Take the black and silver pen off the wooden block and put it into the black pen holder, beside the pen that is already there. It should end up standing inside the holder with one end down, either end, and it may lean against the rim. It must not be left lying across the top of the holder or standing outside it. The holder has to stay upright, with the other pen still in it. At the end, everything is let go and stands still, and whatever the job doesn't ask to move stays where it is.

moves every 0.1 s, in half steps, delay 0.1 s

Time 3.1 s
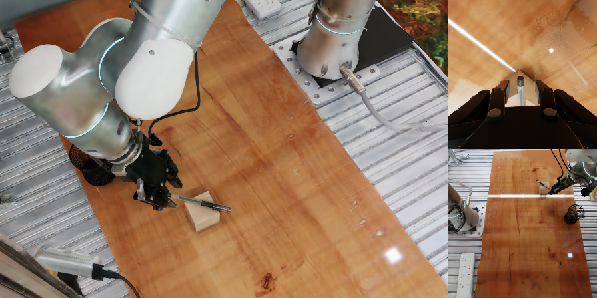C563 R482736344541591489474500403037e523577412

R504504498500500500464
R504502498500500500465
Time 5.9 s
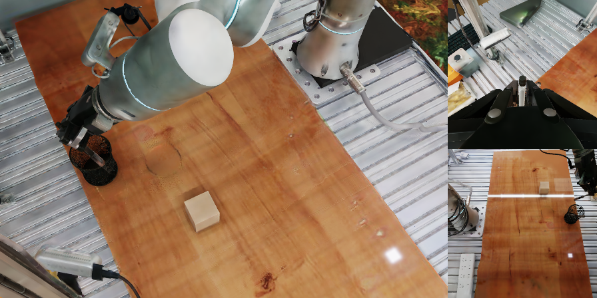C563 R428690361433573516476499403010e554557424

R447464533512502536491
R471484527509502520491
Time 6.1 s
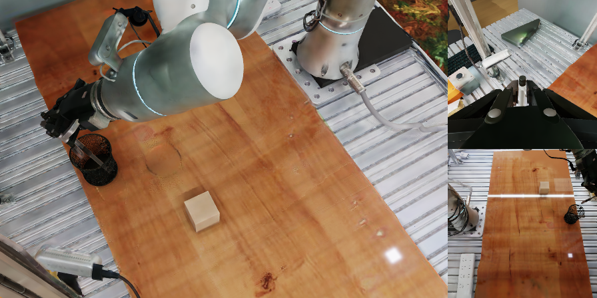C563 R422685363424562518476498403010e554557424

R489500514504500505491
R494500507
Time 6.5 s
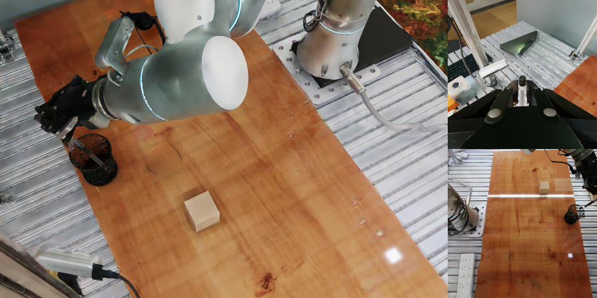C563 R421684365421558520476500403010e554558423

R494498505
R495498504
R497498503
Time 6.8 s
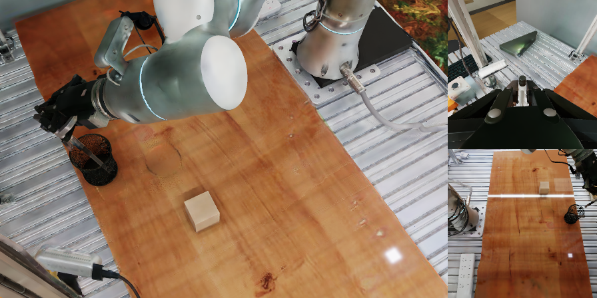C563 R420684365421558520476500403010e554558423

hold
hold
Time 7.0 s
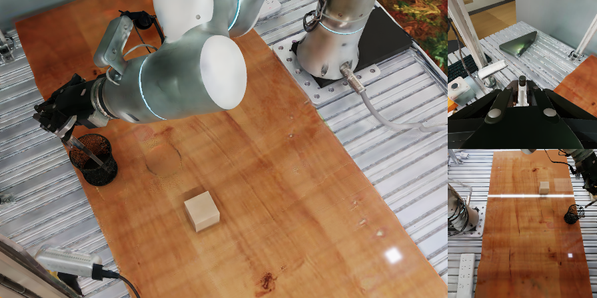C563 R420684365421558520475500403010e554558423

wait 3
R502510499
R504522498
R506534499
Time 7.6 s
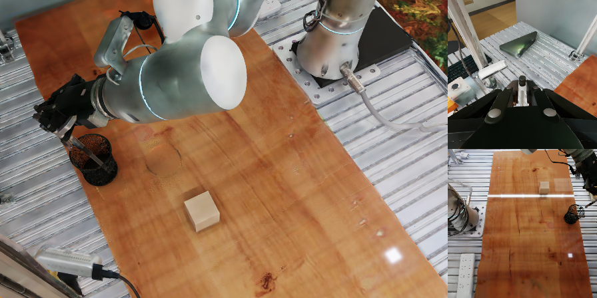C563 R420685365420557520475499403010e553558422

R507538501
R507538501
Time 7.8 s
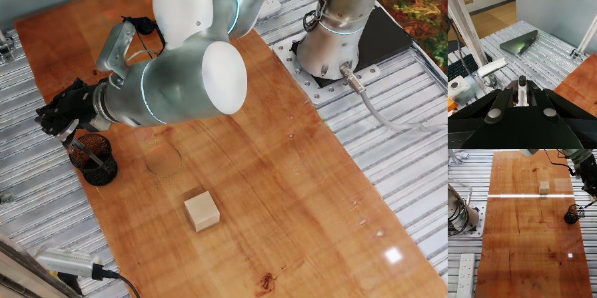C563 R420687365420557520475499403010e553559421

R509536500
R509536500
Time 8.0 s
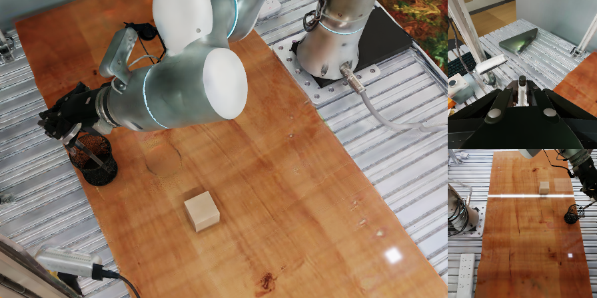C563 R421690365420557520475499403010e552559419

R509534500
R509534500
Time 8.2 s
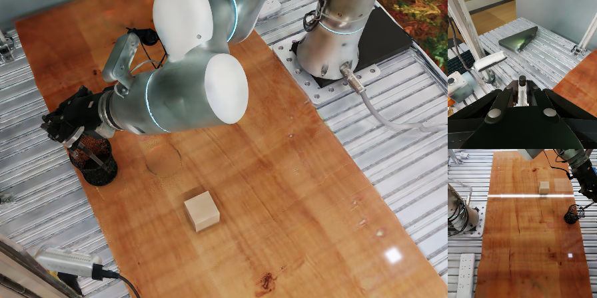C563 R421693365420557520475499403010e551560418

R511536499
R510538498
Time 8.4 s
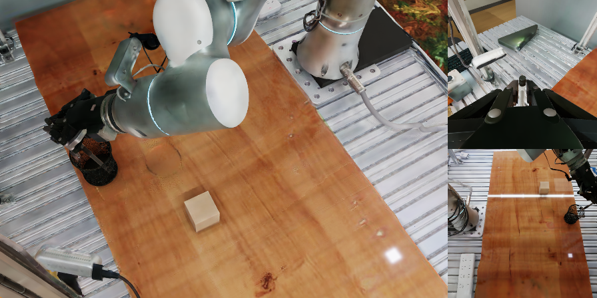C563 R421696365420557520475499403010e550561416

R510538498
R509536500
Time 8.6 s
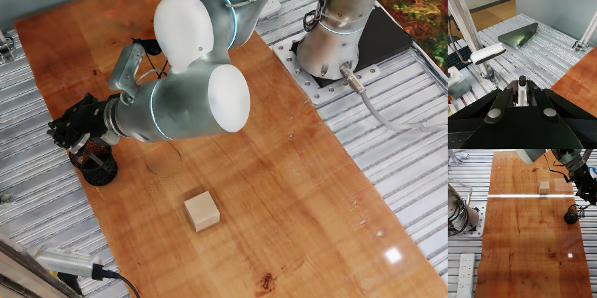C563 R422699365420557520475499403010e549562415

R510536498
R510536498
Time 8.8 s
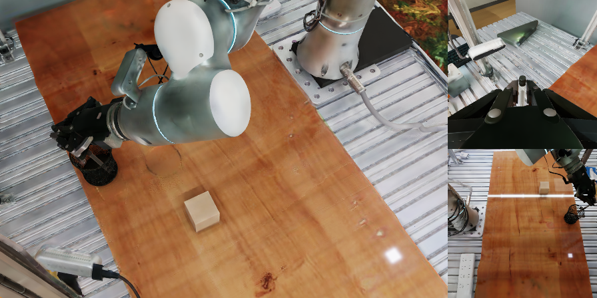C563 R423702365420557520475499403010e548563413

R507532497
R507530497
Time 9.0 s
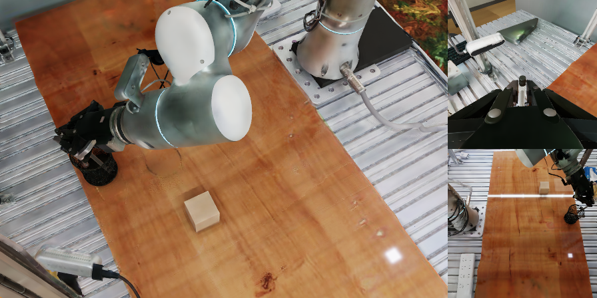C563 R423705365421557520475500403010e547564412

R505526497
R507526497
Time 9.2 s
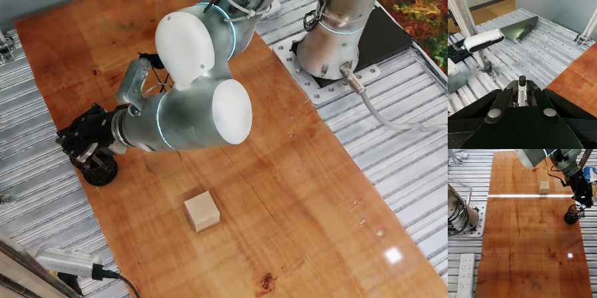C563 R424707364421557520475500403010e547565410

R505522497
R505520497
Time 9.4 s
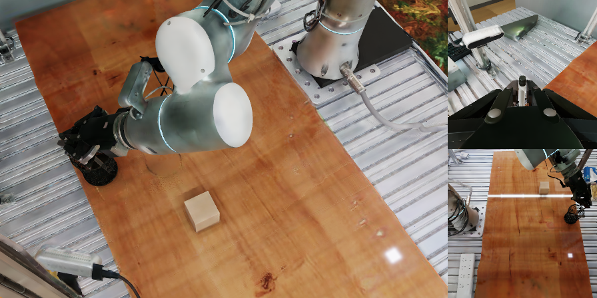C563 R424709364421557520475500403010e546565409

R505520497
R507518497
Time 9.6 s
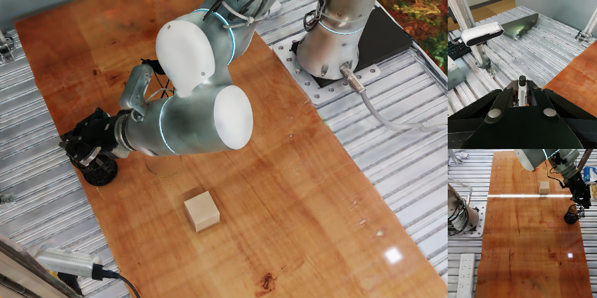C563 R424711364421557520475500403010e545566408

R507516497
R505514497
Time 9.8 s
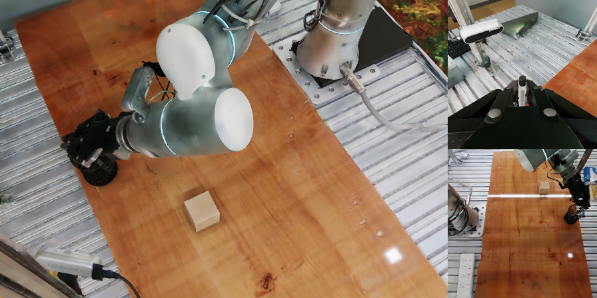C563 R424712364421557520475500403010e545566407

R505514497
R504514498
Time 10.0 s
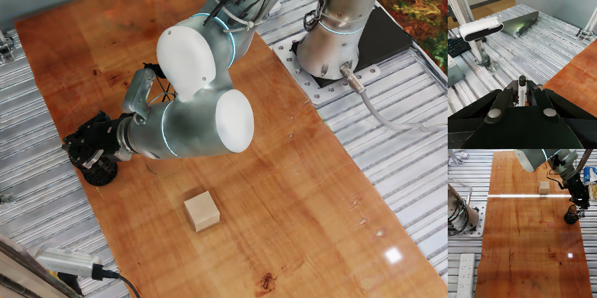C563 R425713364421557520475500403010e545567407

R505512496
R503510497
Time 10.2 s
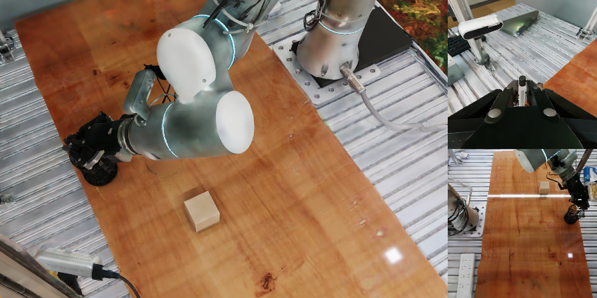C563 R425714364421557520475500403010e544567406

R505510496
R505510497
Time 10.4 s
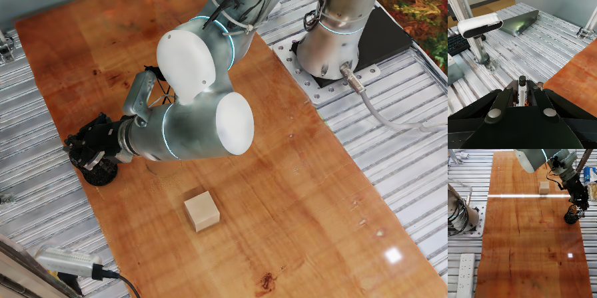C563 R425715364421557520475500403010e544568406

R505510497
R504510498
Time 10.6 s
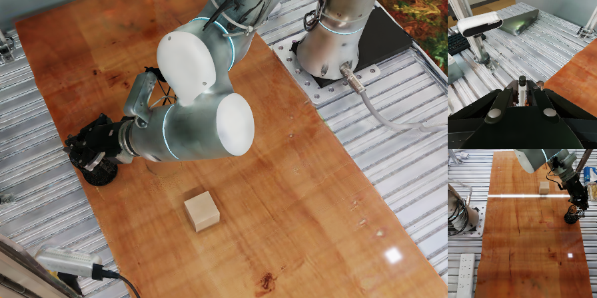C563 R425715364421557520475500403010e544568405

R504510498
R504510498
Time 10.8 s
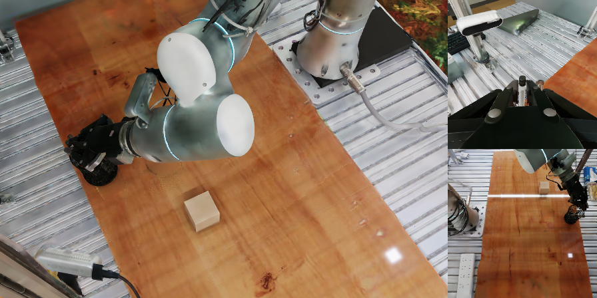C563 R425716364421557520475500403010e544568405

R505510497
R505510497
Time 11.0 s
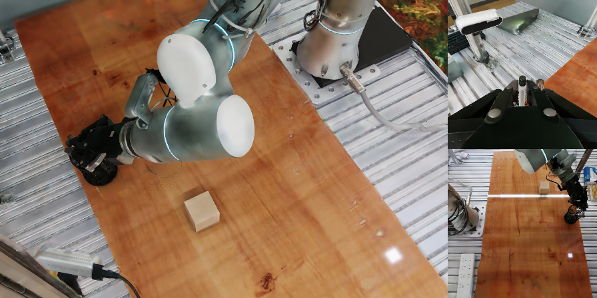C563 R425717364421557520475500403010e543568405

R505508496
R503508497
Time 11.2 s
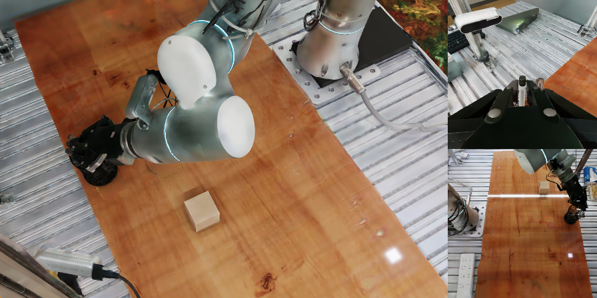C563 R425717364421557520475500403010e543569405

R503506497
R504506498
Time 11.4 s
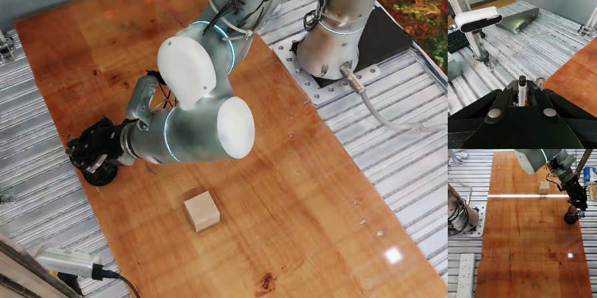C563 R425718364421557520475500403010e543569404

R504504498
R504504498
R504504498
R504504498
R504502498
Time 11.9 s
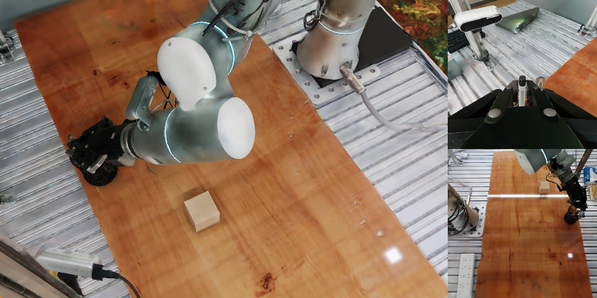C563 R425718364421557520475500403010e543569404

hold
hold
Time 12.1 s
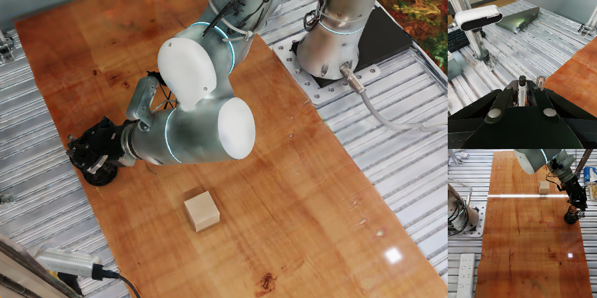C563 R426718364421557520475500403010e543569404

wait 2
R500500500500500500525
R500500500500500500525
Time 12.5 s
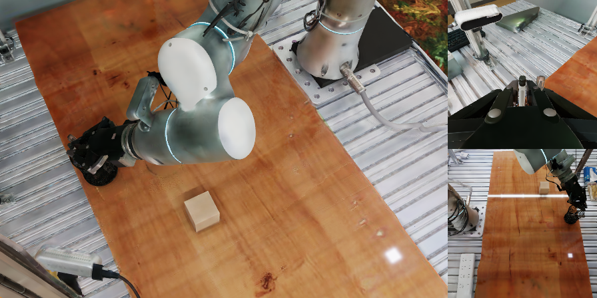C563 R426718364421557520475500403010e543569404

R502492499500500500527
R504484498500500500515
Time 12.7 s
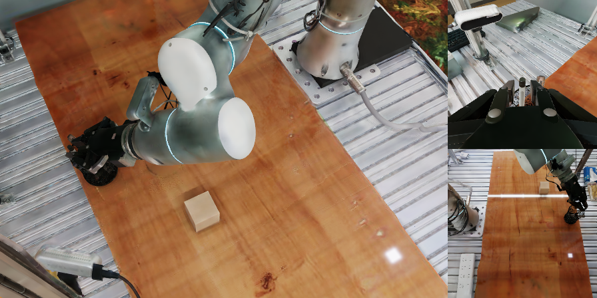C563 R426718364421558520475500403028e543569404

R515450495500500500508
R524422489498500501506
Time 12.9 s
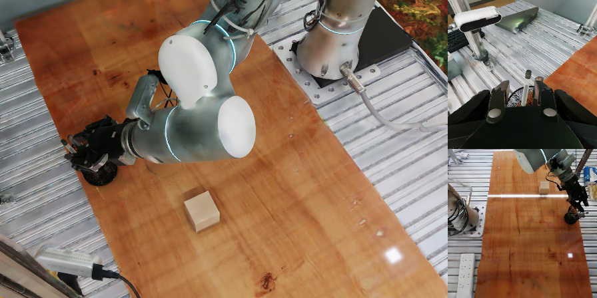C563 R426716365421558521475501403037e544568406

R533400480496498502532
R536392479498498501527
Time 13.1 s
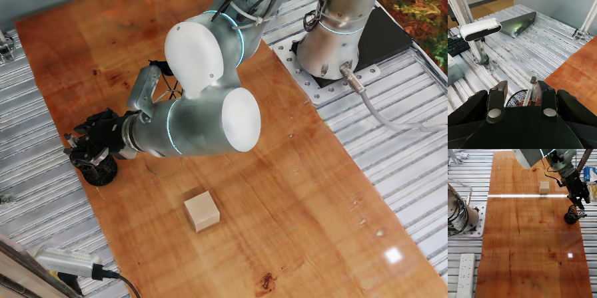C563 R428708365421558522474501403042e548564411

R533404480496498502540
R528420476496498502540
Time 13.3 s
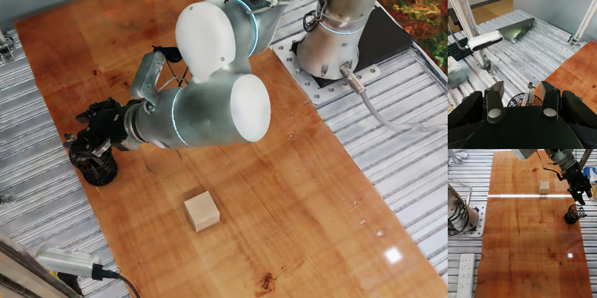C563 R431699364421557522474501403059e552560417

R518456487498498501528
R509480487496498502515
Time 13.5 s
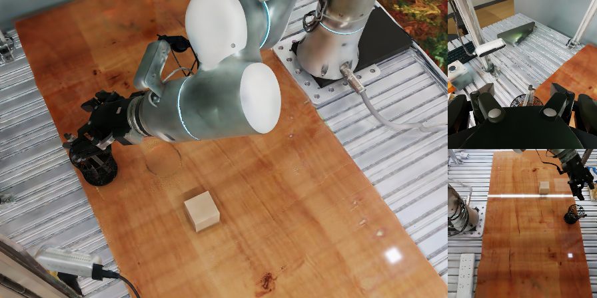C563 R433692362421557521475501403084e555558421

R505496496
R502500499
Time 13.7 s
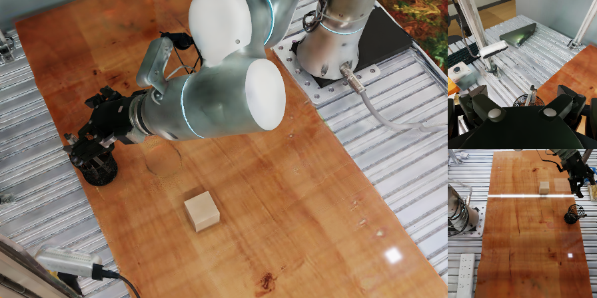C563 R434691362421557520475500403093e556557423

hold
hold
